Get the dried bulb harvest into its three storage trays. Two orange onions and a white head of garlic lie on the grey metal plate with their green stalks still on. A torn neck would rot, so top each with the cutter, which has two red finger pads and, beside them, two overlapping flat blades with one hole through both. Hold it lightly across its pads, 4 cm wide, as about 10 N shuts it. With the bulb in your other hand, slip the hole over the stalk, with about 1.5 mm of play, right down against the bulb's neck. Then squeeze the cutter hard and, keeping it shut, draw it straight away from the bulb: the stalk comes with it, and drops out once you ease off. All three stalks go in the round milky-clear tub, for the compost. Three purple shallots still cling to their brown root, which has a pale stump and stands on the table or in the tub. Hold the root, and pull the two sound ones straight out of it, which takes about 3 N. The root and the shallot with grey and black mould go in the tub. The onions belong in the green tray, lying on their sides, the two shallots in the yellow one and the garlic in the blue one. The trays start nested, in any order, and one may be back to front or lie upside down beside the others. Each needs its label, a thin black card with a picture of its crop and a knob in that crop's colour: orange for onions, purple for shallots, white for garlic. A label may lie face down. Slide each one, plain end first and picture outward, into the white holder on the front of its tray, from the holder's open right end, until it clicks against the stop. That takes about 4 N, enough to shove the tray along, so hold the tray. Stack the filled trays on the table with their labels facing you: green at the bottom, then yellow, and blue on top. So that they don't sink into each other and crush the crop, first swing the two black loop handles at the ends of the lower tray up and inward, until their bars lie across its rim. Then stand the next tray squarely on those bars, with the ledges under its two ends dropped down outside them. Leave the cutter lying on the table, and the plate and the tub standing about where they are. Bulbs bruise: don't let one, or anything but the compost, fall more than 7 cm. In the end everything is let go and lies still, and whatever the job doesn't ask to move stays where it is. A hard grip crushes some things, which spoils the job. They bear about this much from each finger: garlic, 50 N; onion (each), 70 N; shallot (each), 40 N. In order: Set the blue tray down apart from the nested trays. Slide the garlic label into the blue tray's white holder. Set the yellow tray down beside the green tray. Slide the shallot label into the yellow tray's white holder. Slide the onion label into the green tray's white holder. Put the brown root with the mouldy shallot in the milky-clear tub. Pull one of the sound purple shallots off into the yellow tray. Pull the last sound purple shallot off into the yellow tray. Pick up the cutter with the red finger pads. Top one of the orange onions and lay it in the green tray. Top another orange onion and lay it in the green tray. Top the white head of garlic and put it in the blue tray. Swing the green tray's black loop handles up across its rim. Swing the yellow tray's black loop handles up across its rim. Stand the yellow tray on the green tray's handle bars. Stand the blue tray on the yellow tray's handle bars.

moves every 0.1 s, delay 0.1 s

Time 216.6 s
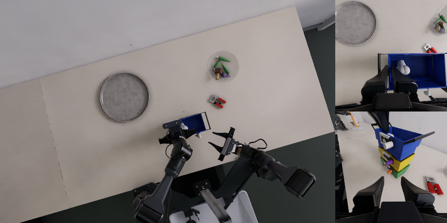C588 R554844231420550533538500593045 L510828242490593535596499529009

L499502499
L499502499
L499502499
L500499498
L500496497
L502486494499500500506
L503475490500500500506
L498461492502501497539
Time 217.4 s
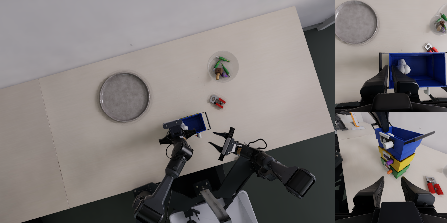C588 R554844231420550533538500593045 L510825242489593534596500529013

L493452494504502494536
L480460499505505493521
L468471503505506493500
L463480505505507493500
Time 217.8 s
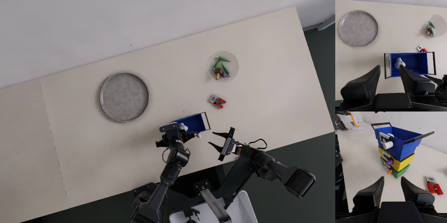C588 R554844231420550533538500593045 L504811241496592539596493525049

L465497498503506494500
L470509493501506496500
L475515490499504497500
L480513492499504497500
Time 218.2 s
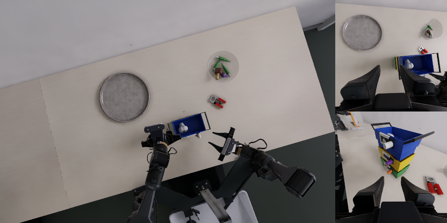C588 R554844231420550533538500593045 L493812239502592539597489520049

L484510494500503497500
L491505497501502498500
L494505497
L496505496
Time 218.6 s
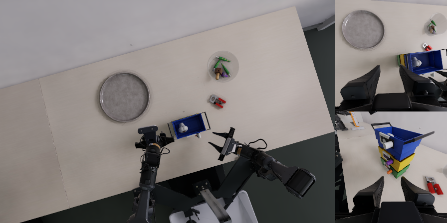C588 R554844231420550533538500593045 L488815237504593538598489518049

L496506496500500498500
L496506496
L496505496
L496506496500500498500
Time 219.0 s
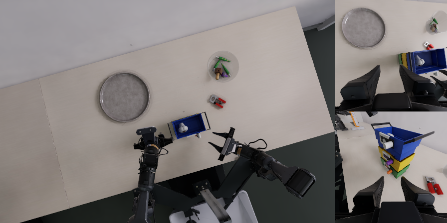C588 R554844231420550533538500593045 L486817235504593537598488517049

L496505497
L498503498
hold
hold
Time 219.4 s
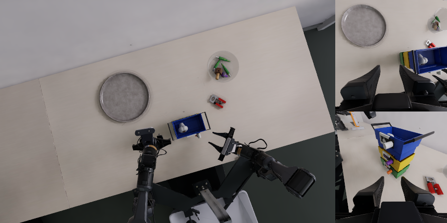C588 R554844231420550533538500593045 L485818234505593536598488517049

hold
hold
hold
hold
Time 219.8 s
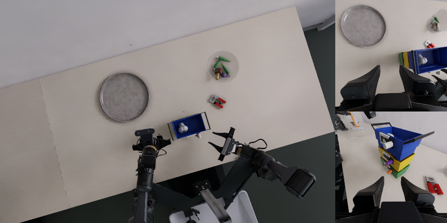C588 R554844231420550533538500593045 L485818234506593537598487517049

hold
hold
hold
hold
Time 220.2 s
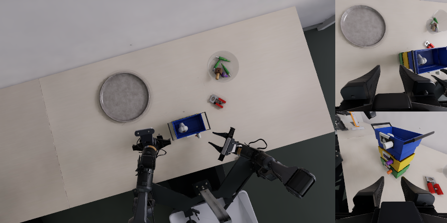C588 R554844231420550533538500593045 L486818234506593537598487517049

hold
hold
hold
hold
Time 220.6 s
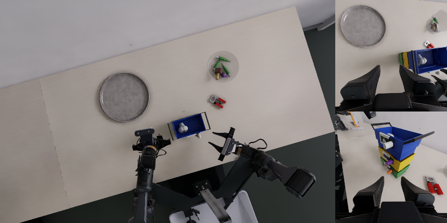C588 R554844231420550533538500593045 L486818234506593537598487517049

hold
hold
hold
hold
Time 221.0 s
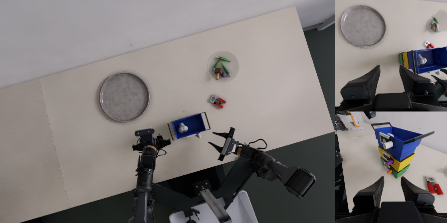C588 R554844231420550533538500593045 L486818234506593537598487517049

hold
hold
hold
hold
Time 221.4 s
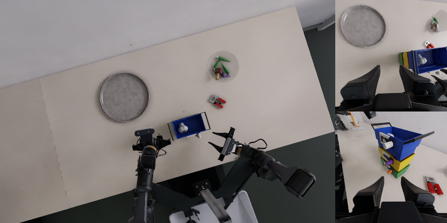C588 R554844231420550533538500593045 L486818234506593537598487517049

done
